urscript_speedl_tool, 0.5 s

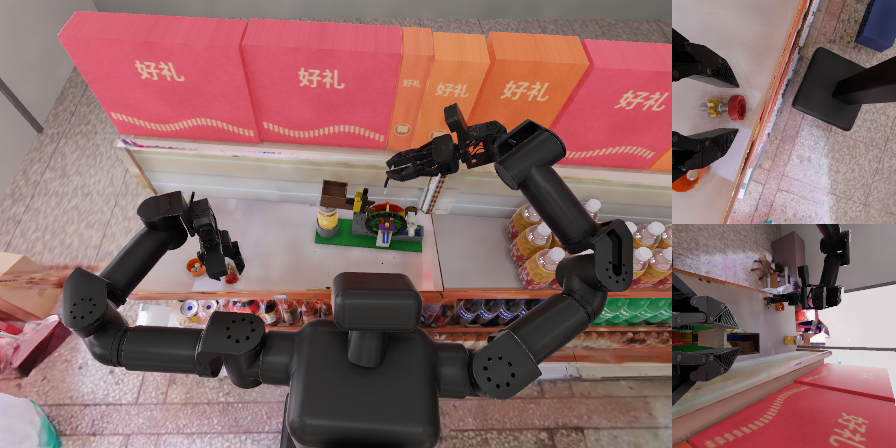R 149 760 635, -87 49 7, 9 1 100, 25. L -304 1043 475, 4 99 -13, -95 0 -32, 54. Camera 1088, 1 85 53, 100 -1 0

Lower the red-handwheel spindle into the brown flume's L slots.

speedl(in_tool([0.000, 0.000, 0.000, 0.00, 0.00, 0.00]), a=5) # right
rq_move(220) # right
speedl(in_tool([-0.001, 0.000, 0.017, 0.00, 0.00, 0.00]), a=5) # left
rq_move(123) # left
